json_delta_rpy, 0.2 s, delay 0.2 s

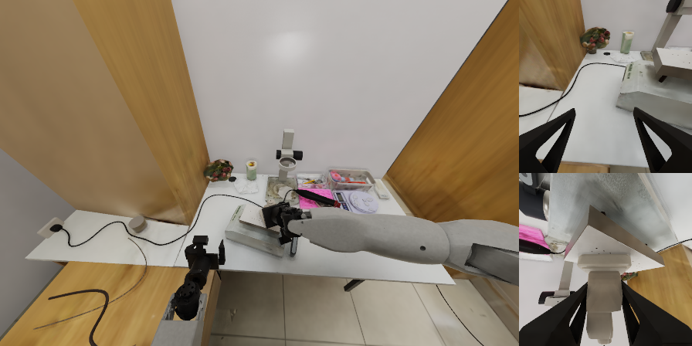R 540 17 193, 65 24 -72, -35 94 0, 45. L 445 250 117, 92 1 -38, 0 -100 -1, 89. Base. Camera 154 62 746, 74 0 -67, 1 -100 1

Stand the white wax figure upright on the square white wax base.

{"right": {"grip": 0.84}}
